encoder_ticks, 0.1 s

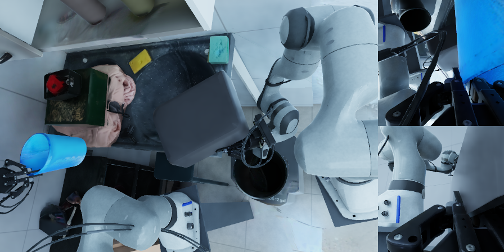R joints -14 87 23 -121 65 82 -19, 174 70 40, -14 76 64, 99 15 3, 10. L joints -35 -79 69 -113 22 67 115, 200 604 365, 11 -73 -68, 96 -11 27, 10. Camera -75 -195 950, 36 34 -87, -20 -88 -43
1891,3036,2315,670,2793,2982,1836,10,1646,1152,2837,767,2303,2806,3356,10

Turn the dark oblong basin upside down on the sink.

1889,3039,2314,668,2797,2978,1835,30,1646,1152,2837,767,2303,2806,3356,0
